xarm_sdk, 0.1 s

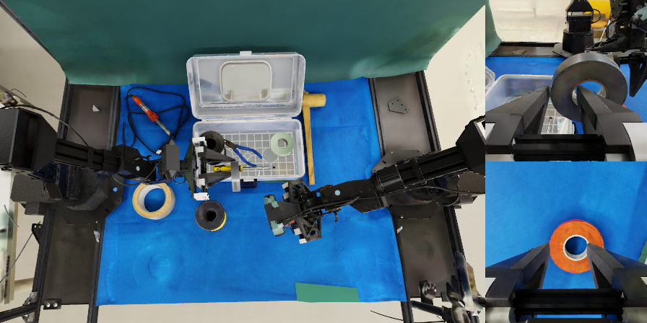R -91 -105 73, -8 30 -95, 97 24 0, 36. L 24 44 174, 6 -100 0, -100 -6 1, 24. Camera -164 13 890, 27 0 -96, -1 -100 -1
right.set_servo_cartesian([-91.1, -105.4, 73.0, -179.7, -18.4, 104.0])
right.set_gripper_position(489)
left.set_servo_cartesian([23.7, 44.3, 173.6, 111.7, -89.4, -18.3])
left.set_gripper_position(323)

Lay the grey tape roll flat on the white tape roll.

right.set_servo_cartesian([-78.8, -90.7, 90.2, -179.6, -30.2, 101.5])
right.set_gripper_position(469)
left.set_servo_cartesian([23.7, 44.3, 173.3, 108.5, -89.4, -15.0])
left.set_gripper_position(0)
